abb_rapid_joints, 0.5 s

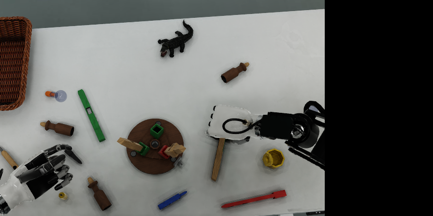R joints 53 -27 -6 58 -126 -17 20, 371 -168 7, -35 15 -92, 37 93 1, 13, tips -66 120 166, -74 160 184, -68 118 134, -87 121 123, -107 124 112. L joints -13 51 -24 -84 -1 -31 -13, 318 194 191, 34 -77 54, 67 -21 -71, 28, tips 29 115 189, 31 179 200, 38 127 148, 59 132 142, 80 135 135. Camera 102 10 931, 37 -3 -93, -9 -100 0
T_ROB_R: MoveAbsJ [52.5,-27.3,-6.0,58.5,-126.4,-17.2,20.4], vmax, fine, tool0;
T_ROB_R: g_MoveTo 13.0;
T_ROB_R: Set_thumb [-65.6,119.6,166.0];
T_ROB_R: Set_index [-73.8,159.6,183.6];
T_ROB_R: Set_middle [-67.8,117.6,134.5];
T_ROB_R: Set_ring [-87.4,120.5,123.1];
T_ROB_R: Set_little [-107.0,123.7,112.3];
T_ROB_L: MoveAbsJ [-13.4,50.9,-24.1,-84.5,-0.8,-30.8,-13.4], vmax, fine, tool0;
T_ROB_L: g_MoveTo 27.6;
T_ROB_L: Set_thumb [29.0,114.9,189.1];
T_ROB_L: Set_index [31.2,178.7,199.8];
T_ROB_L: Set_middle [37.6,126.9,148.3];
T_ROB_L: Set_ring [59.1,131.7,141.6];
T_ROB_L: Set_little [80.4,135.5,135.2];

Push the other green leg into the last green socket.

T_ROB_R: MoveAbsJ [54.1,-29.7,-5.8,62.8,-126.1,-14.9,19.9], vmax, fine, tool0;
T_ROB_R: g_MoveTo 0.0;
T_ROB_R: Set_thumb [-65.6,119.5,166.1];
T_ROB_R: Set_index [-73.8,160.0,183.6];
T_ROB_L: MoveAbsJ [-10.9,49.7,-19.8,-96.2,-36.2,-27.7,2.4], vmax, fine, tool0;
T_ROB_L: g_MoveTo 32.7;
T_ROB_L: Set_thumb [29.0,115.7,189.0];
